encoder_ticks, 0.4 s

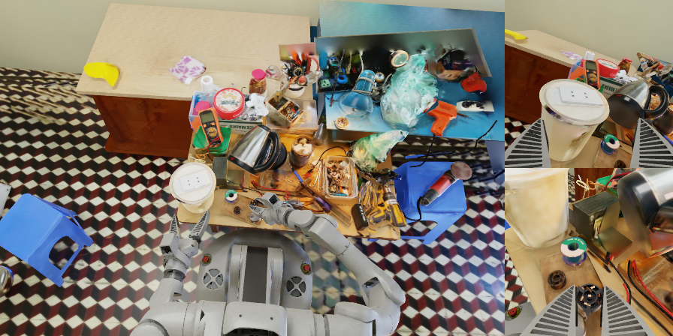R joints -54 -42 -37 -127 48 -62 -3, 479 27 83, 44 55 -71, 78 -63 -1, 33. L joints 142 -18 -9 -168 -17 31 -12, 356 252 242, 93 -2 -35, 10 -94 33, 119. Camera -15 20 1403, 45 2 -89, 8 -100 2
1436,1565,1624,604,2599,1344,2010,33,3665,1847,1948,135,1851,2397,1911,119

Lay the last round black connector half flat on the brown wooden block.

1470,1603,1574,663,2561,1368,2020,23,3665,1847,1948,135,1851,2397,1911,119
